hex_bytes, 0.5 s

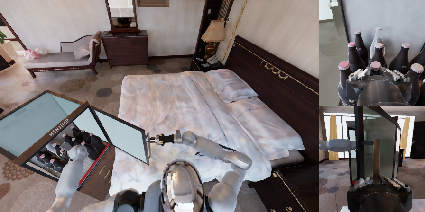R -72 841 457, -99 14 -1, -1 0 100, 17. L -753 956 425, -79 55 28, 34 1 94, 24. Camera 1261, 1 72 70, 100 -1 0

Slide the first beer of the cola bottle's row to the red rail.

800800800800800800FFF7F57FE802800800800FFF
